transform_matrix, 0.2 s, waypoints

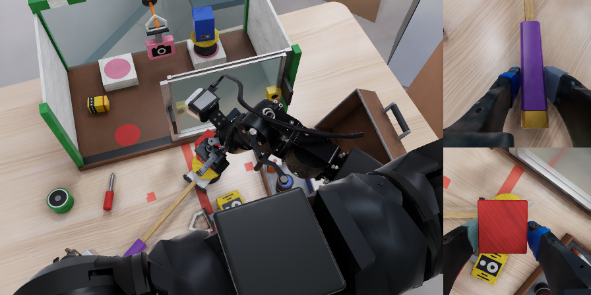R 302 -40 118, 42 27 -87, 53 -85 0, 40. L 171 181 24, 45 -71 -54, -84 -54 0, 20. Camera -51 66 787, 45 -16 -88, -34 -94 0
right matrix: 0.737 0.529 0.420 0.302 0.458 -0.848 0.266 -0.040 0.497 -0.004 -0.868 0.118; gripper: 0.040
left matrix: 0.291 -0.843 0.453 0.171 -0.454 -0.538 -0.710 0.181 0.842 0.001 -0.540 0.024; gripper: 0.020

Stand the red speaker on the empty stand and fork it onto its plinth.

right matrix: 0.730 0.543 0.416 0.304 0.469 -0.840 0.273 -0.034 0.497 -0.004 -0.868 0.114; gripper: 0.028
left matrix: 0.293 -0.843 0.452 0.170 -0.455 -0.538 -0.709 0.181 0.841 0.002 -0.541 0.024; gripper: 0.007
